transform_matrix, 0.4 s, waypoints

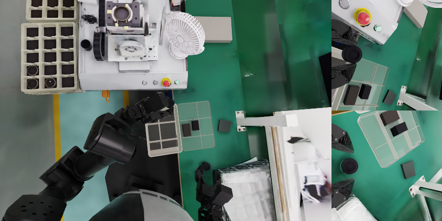R 179 -217 53, 61 -5 -79, -9 -100 0, 54. L 393 47 140, 48 -51 -71, -73 -69 1, 37. Camera 279 79 884, 11 -4 -99, 31 -95 7
right matrix: 0.788 -0.085 0.609 0.179 -0.068 -0.996 -0.051 -0.217 0.612 -0.001 -0.791 0.053; gripper: 0.054
left matrix: 0.493 -0.727 0.479 0.393 -0.514 -0.687 -0.513 0.047 0.702 0.007 -0.712 0.140; gripper: 0.037

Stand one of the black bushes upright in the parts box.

right matrix: 0.789 -0.085 0.608 0.179 -0.068 -0.996 -0.051 -0.217 0.611 -0.001 -0.792 0.053
left matrix: 0.456 -0.765 0.454 0.420 -0.545 -0.643 -0.537 -0.052 0.703 -0.003 -0.711 0.083; gripper: 0.024
